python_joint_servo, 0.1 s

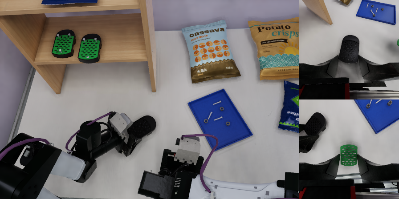R joints 77 96 54 -39 44 85, 160 -33 56, 70 -5 -71, -17 -98 -10, 60. L joints -22 98 13 58 24 10, 286 123 22, 61 -68 -40, -74 -67 1, 67. Camera -14 -12 852, 46 9 -88, 4 -100 -8
right.servo_j([1.335, 1.678, 0.939, -0.673, 0.760, 1.478])
right.gripper.move(0.060)
left.servo_j([-0.381, 1.710, 0.234, 1.018, 0.422, 0.182])
left.gripper.move(0.067)

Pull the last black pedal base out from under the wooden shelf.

right.gripper.move(0.019)
left.servo_j([-0.378, 1.709, 0.228, 1.028, 0.440, 0.189])
left.gripper.move(0.027)
